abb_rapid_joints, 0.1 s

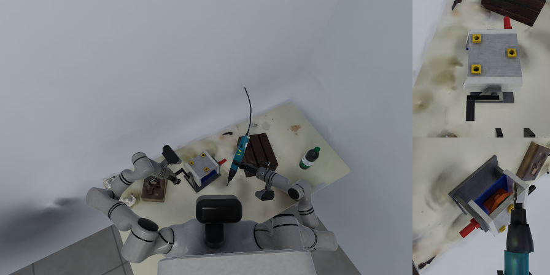R joints 0 91 -82 -127 74 62 204, 367 -144 264, 63 61 -48, -24 74 63, 30. L joints -41 -77 91 116 102 102 174, 315 156 220, 21 -30 -93, -81 -58 0, 34. Camera -146 48 1287, 54 -4 -84, -4 -100 2
T_ROB_R: MoveAbsJ [-0.4,90.7,-82.1,-126.9,74.2,62.4,203.9], vmax, fine, tool0;
T_ROB_R: g_MoveTo 30.1;
T_ROB_L: MoveAbsJ [-40.6,-77.1,90.9,116.1,101.5,102.4,173.8], vmax, fine, tool0;
T_ROB_L: g_MoveTo 33.7;

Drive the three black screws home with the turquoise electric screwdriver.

T_ROB_R: MoveAbsJ [-1.1,88.8,-80.3,-128.1,71.5,66.1,213.9], vmax, fine, tool0;
T_ROB_R: g_MoveTo 0.0;
T_ROB_L: g_MoveTo 34.1;
